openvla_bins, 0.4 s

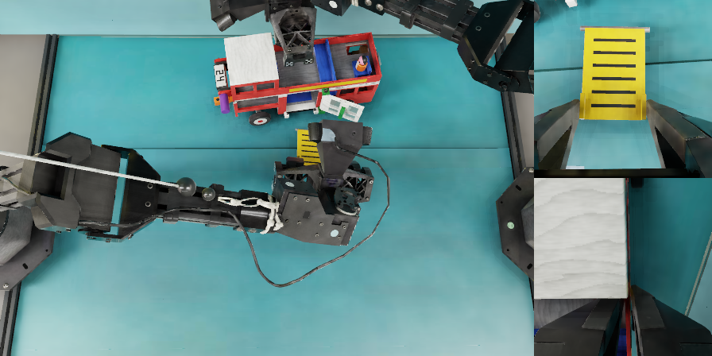R 40 -226 805, 2 29 96, -14 -95 29, 3. L 76 -27 804, -8 -43 90, 99 6 11, 45. Camera 809, -1 -29 -96

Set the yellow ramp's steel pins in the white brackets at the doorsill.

128 128 128 128 128 128 0 127 117 133 139 122 104 0
